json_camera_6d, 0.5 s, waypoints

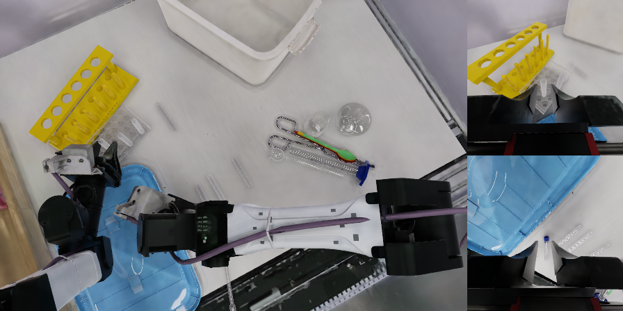R -84 144 700, -38 7 92, 35 -91 21, 30. L -272 -20 719, 2 -93 37, 100 2 -1, 33. Camera 757, 1 -21 -98
{"right": {"position": [-0.084, 0.144, 0.700], "rotation": [-0.857, -0.408, -0.317, 0.354, -0.910, 0.215], "gripper": 0.030}, "left": {"position": [-0.272, -0.020, 0.719], "rotation": [0.000, -0.367, -0.930, 1.000, 0.023, -0.009], "gripper": 0.033}}

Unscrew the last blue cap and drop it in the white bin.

{"right": {"position": [-0.083, 0.147, 0.726], "rotation": [-0.873, -0.404, -0.273, 0.362, -0.912, 0.191], "gripper": 0.030}, "left": {"position": [-0.272, -0.020, 0.719], "rotation": [-0.001, -0.368, -0.930, 1.000, 0.023, -0.011], "gripper": 0.034}}
